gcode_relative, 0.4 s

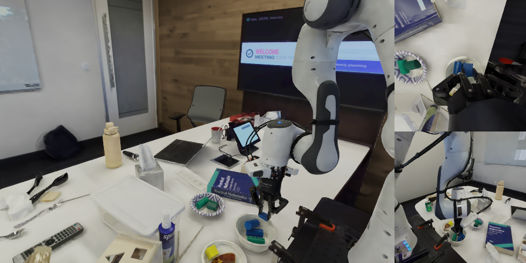R 324 -96 105, 0 -1 -100, -100 -2 0, 29. Camera 80 551 645, 63 -70 -34, -73 -68 3

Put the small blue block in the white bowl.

G91 G1 X-0.1 Y-0.5 Z0.1 A0.0 B0.0 C0.0 S0.4
